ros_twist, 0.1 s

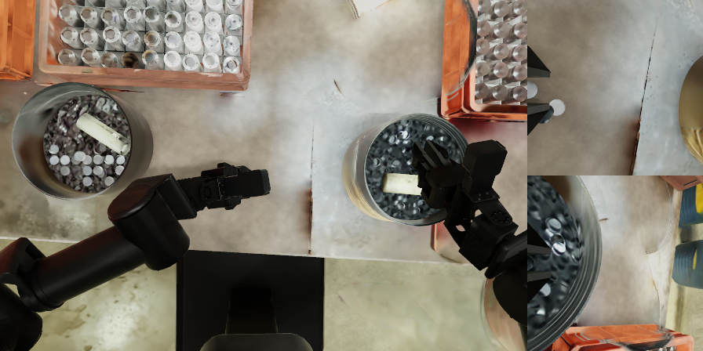R 338 -319 156, 66 12 -74, 18 -98 -1, 17. L 273 20 32, 9 -50 -86, -98 -18 0, 26. Camera 301 15 867, -2 -4 -100, 1 -100 4

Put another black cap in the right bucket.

right_twist: {linear: {x: -0.005, y: 0.004, z: -0.006}, angular: {x: 0.00, y: 0.00, z: 0.00}}
right_gripper: {position: 0.029}
left_twist: {linear: {x: 0.006, y: -0.001, z: -0.030}, angular: {x: 0.00, y: 0.00, z: 0.00}}
left_gripper: {position: 0.026}
